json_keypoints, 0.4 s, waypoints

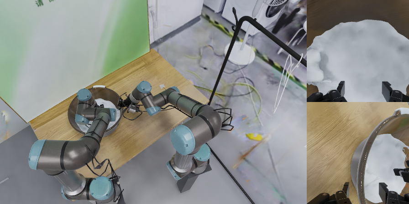R 441 43 184, 21 44 -88, 38 79 48, 56. L 517 228 123, 17 -4 -98, 13 99 -2, 69. Camera -333 123 1467, 50 -18 -84, -35 -94 0
{"right": {"points": [416.6, -8.9, 289.6, 426.9, 13.4, 166.1, 456.0, 73.5, 202.9]}, "left": {"points": [496.7, 232.5, 241.0, 522.7, 272.3, 122.1, 511.5, 183.7, 123.6]}}

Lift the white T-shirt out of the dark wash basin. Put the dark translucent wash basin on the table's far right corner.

{"right": {"points": [431.8, 25.0, 221.7, 441.7, 46.9, 98.0, 471.4, 107.7, 135.2]}, "left": {"points": [506.1, 231.1, 182.7, 531.3, 271.3, 63.6, 519.4, 181.8, 65.1]}}
